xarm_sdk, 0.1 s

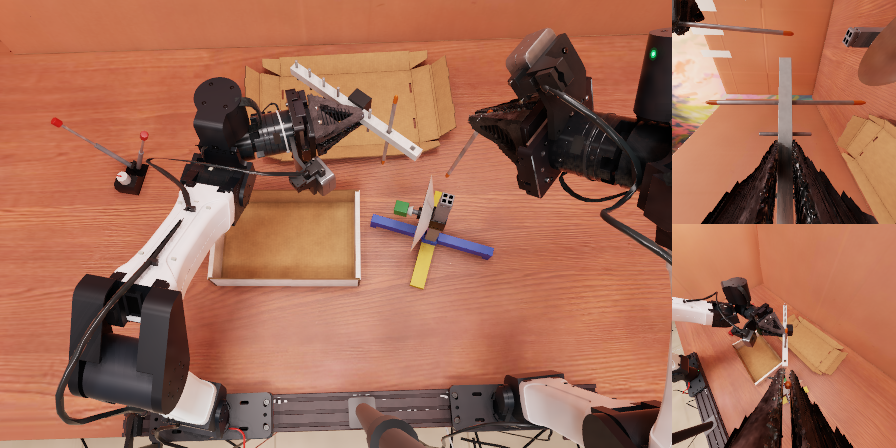R 296 -129 447, 57 63 -53, 75 -66 1, 4. L 395 2 301, 21 -98 -2, -2 2 -100, 14. Camera 38 30 885, 33 0 -95, -3 -100 -1
right.set_servo_cartesian([295.9, -129.2, 447.4, 179.1, -58.2, 49.1])
right.set_gripper_position(37)
left.set_servo_cartesian([395.3, 2.2, 300.8, -91.2, -1.0, -168.1])
left.set_gripper_position(129)

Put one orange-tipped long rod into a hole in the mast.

right.set_servo_cartesian([301.5, -136.3, 419.4, 177.5, -56.9, 49.4])
right.set_gripper_position(0)
left.set_servo_cartesian([377.2, -4.0, 306.2, -90.7, -0.7, -173.6])
left.set_gripper_position(0)
